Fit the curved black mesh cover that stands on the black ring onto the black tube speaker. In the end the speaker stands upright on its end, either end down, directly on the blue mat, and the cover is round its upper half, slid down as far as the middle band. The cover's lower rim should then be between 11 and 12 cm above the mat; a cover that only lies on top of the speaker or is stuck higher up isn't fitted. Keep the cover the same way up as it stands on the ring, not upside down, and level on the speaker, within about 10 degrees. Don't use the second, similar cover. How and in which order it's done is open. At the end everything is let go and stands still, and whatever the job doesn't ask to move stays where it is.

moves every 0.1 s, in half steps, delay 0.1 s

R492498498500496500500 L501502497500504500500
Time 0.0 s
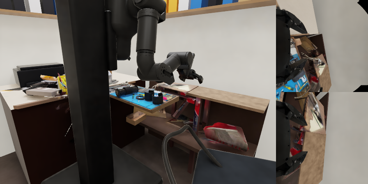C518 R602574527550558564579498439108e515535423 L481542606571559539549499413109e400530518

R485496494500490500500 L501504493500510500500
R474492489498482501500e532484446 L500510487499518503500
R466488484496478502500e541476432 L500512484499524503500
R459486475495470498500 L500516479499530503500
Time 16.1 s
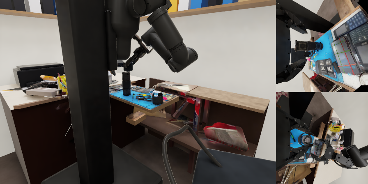C518 R480545532436571529542500591067e552525445 L471567547535569437587500549109e383469576

R490502510 L492492518
R491502509 L492494515
R493502508 L492496514
R494502506 L493496513
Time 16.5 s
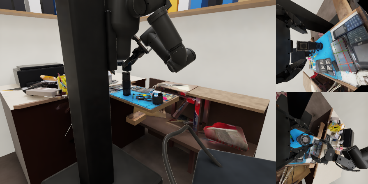C518 R478545533436571529542500591067e551526447 L470565549535570438587500549109e382468576

R494502506 L494494515
R495502507 L494494515
R498502505 L494498510
Re491506500 L497502506
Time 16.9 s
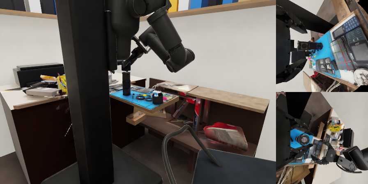C518 R476545534436571529542500591067e550526448 L469564551535570438587500549109e382466576

Re491506500 L497502504
L497502504
hold
hold
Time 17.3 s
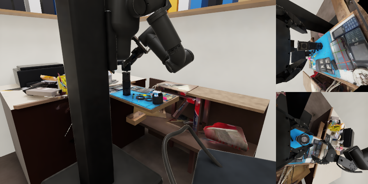C518 R477545534436571530542500591067e549527448 L469564551535570438587500550109e382466576

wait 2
R500502500
R499504498
R500510500
R500514500
R502518499
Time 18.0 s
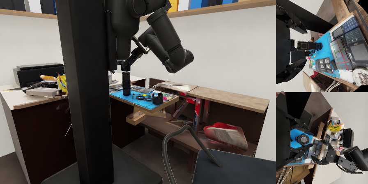C518 R476546534435570529542500591067e549527447 L469564551535570438587500550109e382466576

R504518500
R504518500
R504518500
R504518498
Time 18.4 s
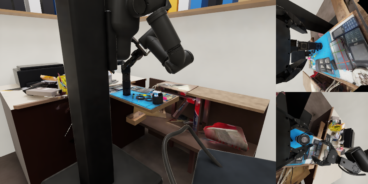C518 R476549534435570530542500591067e548528445 L469564551535570438587500550109e382466576

R504518498
R504518498
R504518500
R503518501
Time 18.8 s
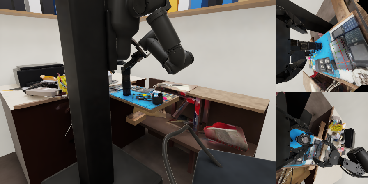C518 R476553534435570529541500591067e548528443 L469564551535570438587500550109e382466576

R503516501
R504516498
R504518498
R504518498
